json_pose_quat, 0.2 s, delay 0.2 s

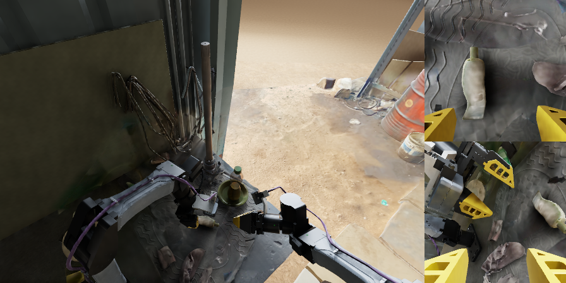R 214 -61 171, 20 93 -30, 50 -36 -79, 43. L 242 74 127, -13 -38 -91, -97 24 4, 60. Camera -95 25 867, 69 2 -73, 4 -100 2
{"right": {"position": [0.214, -0.061, 0.171], "rotation": [0.544, -0.790, -0.156, -0.236], "gripper": 0.043}, "left": {"position": [0.242, 0.074, 0.127], "rotation": [0.174, 0.607, -0.767, 0.113], "gripper": 0.060}}

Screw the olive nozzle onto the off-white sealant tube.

{"right": {"rotation": [0.544, -0.790, -0.157, -0.235], "gripper": 0.044}, "left": {"position": [0.244, 0.077, 0.137], "rotation": [0.170, 0.601, -0.771, 0.125]}}
